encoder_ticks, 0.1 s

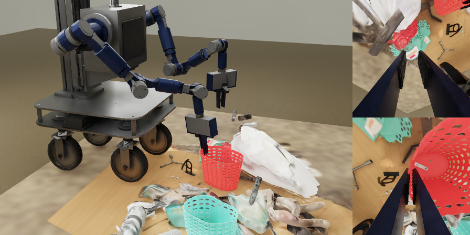R joints -57 117 68 -36 -13 69 -28, 429 14 133, 15 3 -99, 90 -42 12, 4. L joints -115 -108 112 -93 6 122 14, 441 249 290, 0 0 -100, -62 -79 0, 20. Camera 898 -1678 939, -32 88 -34, 94 34 0
1396,3382,2819,1638,1900,2833,1726,4,741,822,3322,992,2122,3441,2207,20

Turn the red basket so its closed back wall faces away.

1381,3374,2802,1577,1911,2877,1718,0,738,820,3322,997,2121,3438,2206,20
